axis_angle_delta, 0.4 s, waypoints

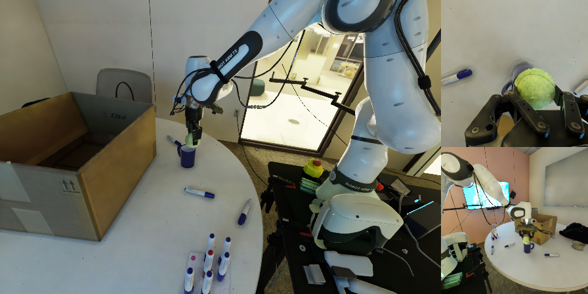R 605 -152 137, -1 -1 -100, -56 83 -1, 60. Camera 445 532 553, 4 -85 -53, -98 -13 14

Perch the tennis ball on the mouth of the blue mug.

position: 1.6 0.5 0.2; rotation: 0.22 0.06 -0.97 1.7; gripper: 2.0
